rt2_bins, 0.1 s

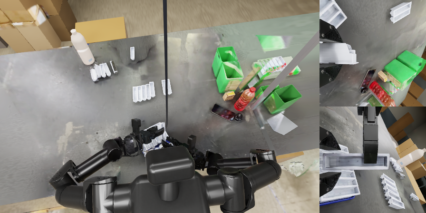R 322 -23 134, 64 69 -34, 50 -71 -50, 42. L 386 3 172, 49 -71 -50, -50 -71 50, 39. Camera -26 19 1268, 46 -2 -89, -9 -100 -2

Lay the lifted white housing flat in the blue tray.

0 129 128 127 128 128 126 255 128 128 128 128 128 128 255
